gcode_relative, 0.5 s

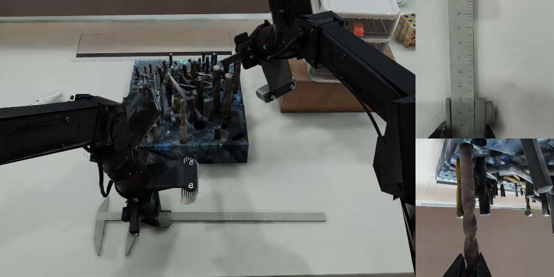R 600 -90 150, 66 40 -63, -52 85 0, 11. L 325 78 14, -3 -29 -96, -100 5 2, 29. Camera -124 13 718, 66 -4 -75, -5 -100 1

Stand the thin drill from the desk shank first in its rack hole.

T1 G91 G1 X4.9 Y1.0 Z-9.3 A-0.2 B2.3 C0.0 S0.0
T2 G91 G1 X0.0 Y0.0 Z0.0 A0.0 B0.0 C0.0 S18.4
